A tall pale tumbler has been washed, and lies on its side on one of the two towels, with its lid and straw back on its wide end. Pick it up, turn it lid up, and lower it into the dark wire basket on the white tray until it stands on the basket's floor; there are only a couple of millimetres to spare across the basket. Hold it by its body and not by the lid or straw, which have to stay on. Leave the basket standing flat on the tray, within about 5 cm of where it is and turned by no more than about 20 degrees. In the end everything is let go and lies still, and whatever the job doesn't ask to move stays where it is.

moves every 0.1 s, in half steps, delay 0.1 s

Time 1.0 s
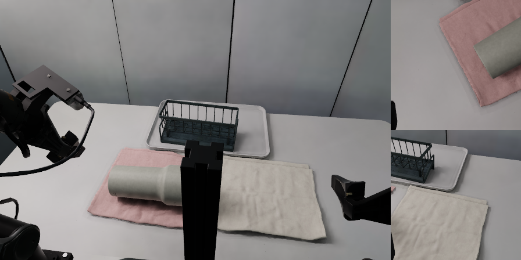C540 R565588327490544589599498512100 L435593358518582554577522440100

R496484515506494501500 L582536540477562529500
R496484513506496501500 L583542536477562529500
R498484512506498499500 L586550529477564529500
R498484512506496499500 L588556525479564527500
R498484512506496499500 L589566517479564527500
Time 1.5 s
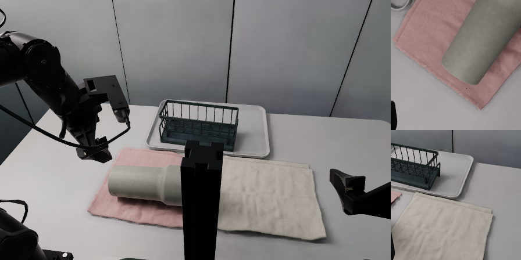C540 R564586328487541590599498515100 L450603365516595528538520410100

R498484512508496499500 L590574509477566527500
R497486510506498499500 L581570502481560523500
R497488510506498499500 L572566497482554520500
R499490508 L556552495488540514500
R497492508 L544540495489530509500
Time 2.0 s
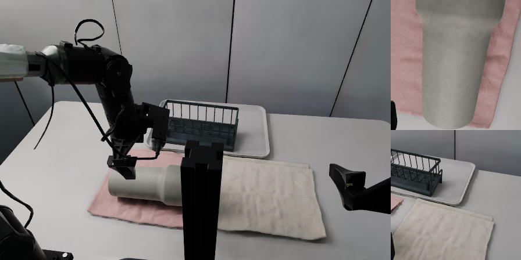C540 R563584330485538591599498517100 L465618366505600507495508400100

R499494506 L528522497495518505500
R499494506 L518510498498510500500
R499494506 L512502499
R499494506 L510500499
R499496504 L510500499
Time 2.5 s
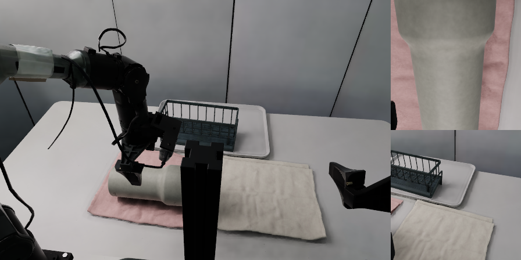C540 R563583330485538591599498517100 L468621366502600504486504401100

R498496502 L510500499
L508500499
L506500499
hold
hold
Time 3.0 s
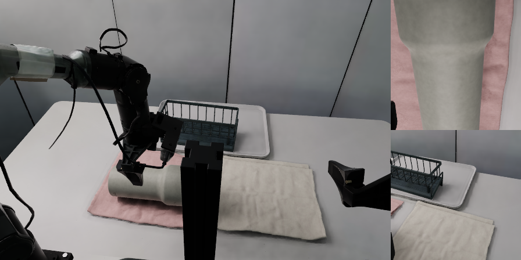C540 R563583330485537592598497518100 L469621365503600504485504401100

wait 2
L502502504
L507504507498500502500
L512512515
L514520518497500504500
L512534517495498507500
L510542517495498505500
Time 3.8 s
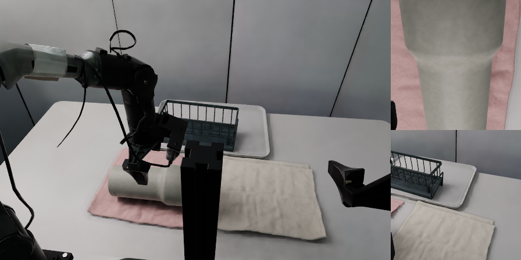C540 R563583330484537592598497518100 L471624368501600502485502401100

L505554509497498504500
L501562506
L496566502
L494568499
L492558499
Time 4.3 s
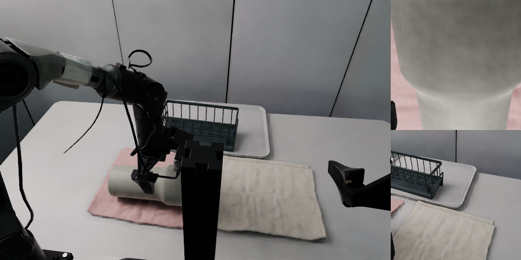C540 R563583330484537592598497518100 L473635370500600500484500401100

L492550499
L492536497
L492528497
L492516497
L492510497
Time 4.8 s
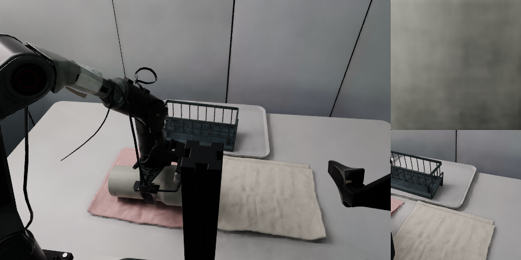C540 R563583330484537592598497518100 L473643370500600501484501401100

L490506497
L489506495
L489506495
L489506495
L492504497
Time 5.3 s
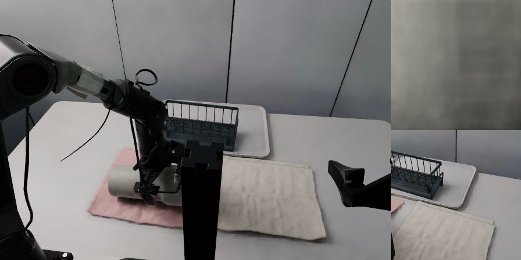C540 R563583330484537592598497518100 L473644369500600500484500401100

L494502499
L496500500
hold
hold
hold
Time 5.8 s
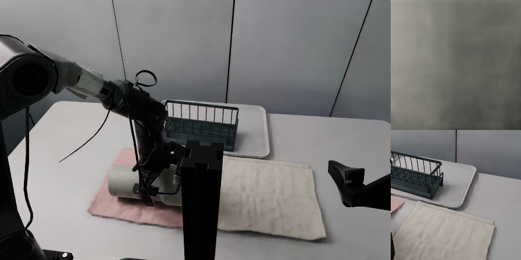C540 R563583330484537592598497518100 L473644369499600500485500401100

L498500500498500502460
L500500500498500502460
L500500500500500500460
L500500502500500500460
L500500502500500500460
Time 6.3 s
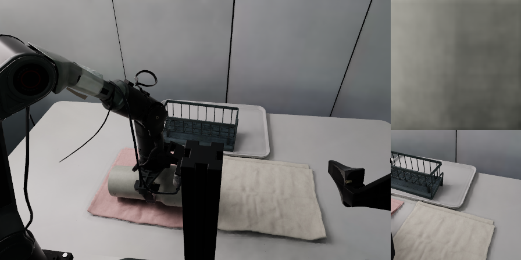C540 R563583330484537592598497518100 L473644369499600500485500401082

L500500500500500500460
L502490500
L502480502502500498490
L502452504511500491490
L503424506518500482490
L508384513530490468490
L515358520539484459490
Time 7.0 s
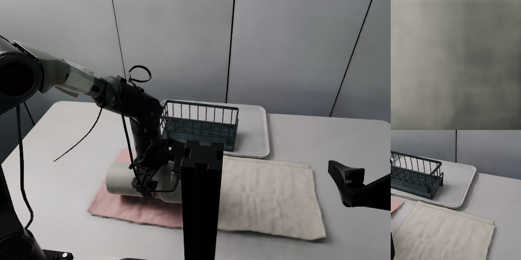C540 R563583330484537592598497518100 L472639369503600504486505401082

L520356530542474450490
L523364535543468444490
L526378543541462438490
L528386547538462435490
L531390551538462433490
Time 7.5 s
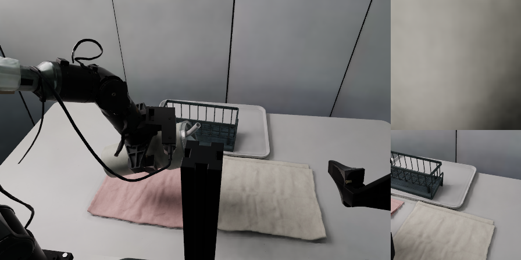C540 R563583330484537592598497518100 L474617372528591530510529405082

L535390552537462429490
L537390556535464425490
L538388562535466423490
L539388566534468421490
L539386568534468419490
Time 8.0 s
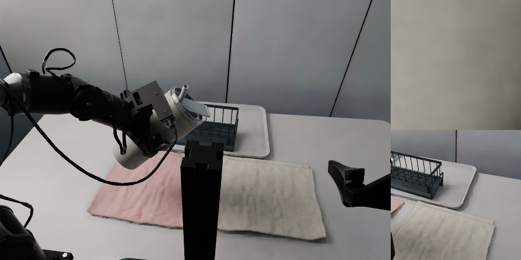C540 R563583330484537592598497518100 L478607380548569553546532417082

L537386572534472419490
L536390576532474421490
L541394582531480424490
L545394585533482425490
L552394606531484430490
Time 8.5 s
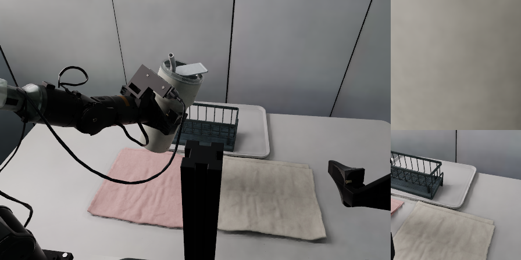C540 R563583330484537592598497518100 L485599393559539571572515432082

L558390624532486435490
L559392636530488450490
L559398634528490464490
L553410616525492475490
L545418599522494481490
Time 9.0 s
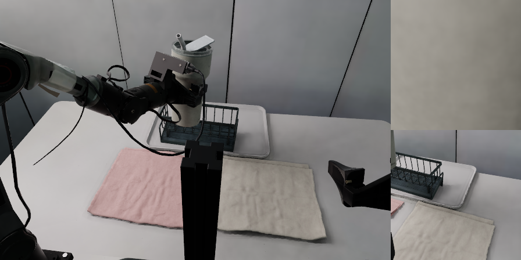C540 R563583330484537592598497518100 L497596418559521578580500440082

L531424573520496483490
L521424556518496484490
L512420533520498483490
L506414517520498483490
L503410510522498483490
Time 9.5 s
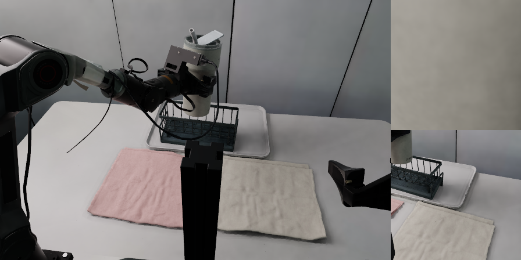C540 R563583330484537592598497518100 L502598429557521579581500442082

L501408508522498483490
L501406508522498483490
L501408508522498483490
L501416506520500485490
L500432504517500488490
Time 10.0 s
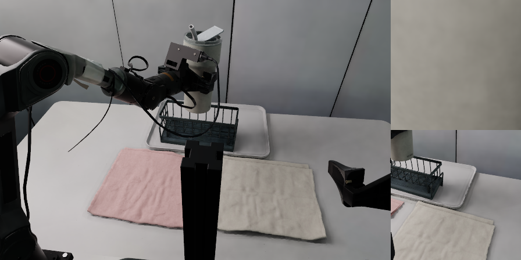C540 R563583330484537592598497518100 L503594430557517580581499442082

L500458502511500493490
L500486500
L498504500
L500508500
L500508500
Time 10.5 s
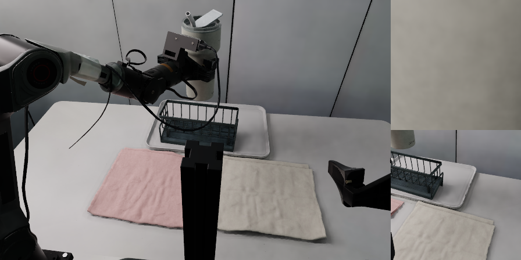C540 R563583330484537592598497518100 L503586431558508581581499442082

L500508498
L500508498
L500508498
L500508498
L500506500
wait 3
L500518500
L500532500
L500544500
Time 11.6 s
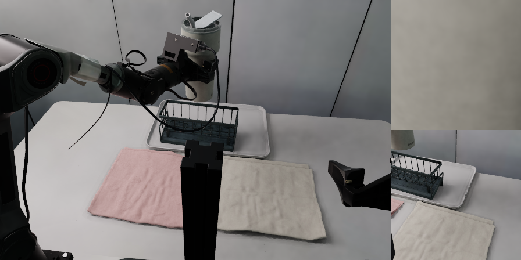C540 R563583330484537592598497518100 L503587431558509581581499442082

L502550500
L502544500
L502540500
L502530500
L502524500
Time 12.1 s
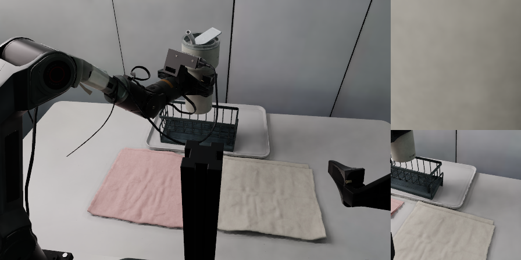C540 R563583330484537592598497518100 L503598431558511581582499442082

L502512500
hold
hold
hold
hold
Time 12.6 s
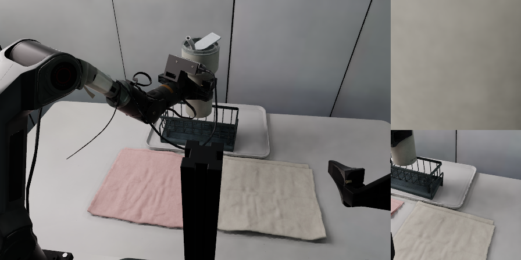C540 R563583330484537592598497518100 L503600431558510581582499442082

hold
hold
hold
hold
hold
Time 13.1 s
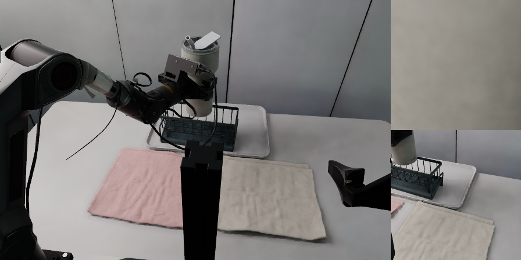C540 R563583330484537592598497518100 L503600431558509581582499442082

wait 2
L500502500
hold
L500504500502500498490
L500506500
L500508500
L500510500
L500514500
L500516500
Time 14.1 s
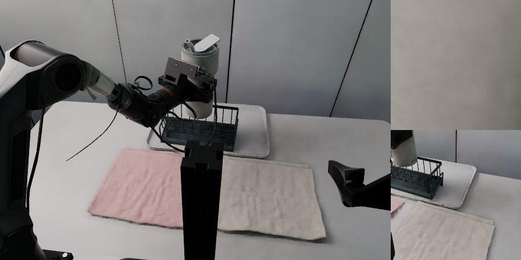C540 R563583330484537592598497518100 L503602431558508581582499442082

L500522502
L502528500
L500532500
L500534500
L500534500
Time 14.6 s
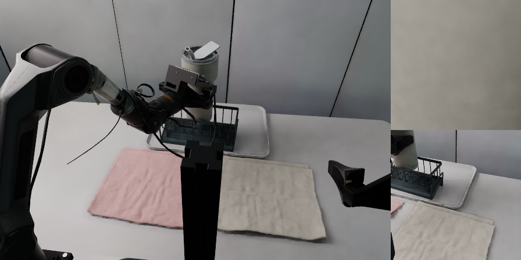C540 R563583330484537592598497518100 L503607431558508581582499442082

L500534500
L500530500
L500528500
L500524500
L500520500
